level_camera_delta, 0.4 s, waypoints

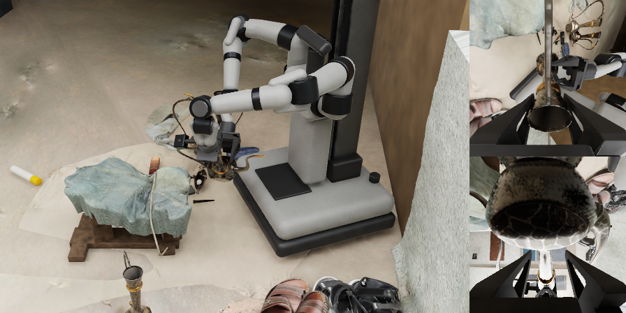R -45 1029 1490, -16 51 -85, 98 0 -19, 61. L -67 948 1407, 14 76 63, 14 -64 75, 51. Camera 1393, 0 56 83, 100 0 0

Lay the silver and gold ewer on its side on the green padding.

R494504492499504500501 L500500500500500500460
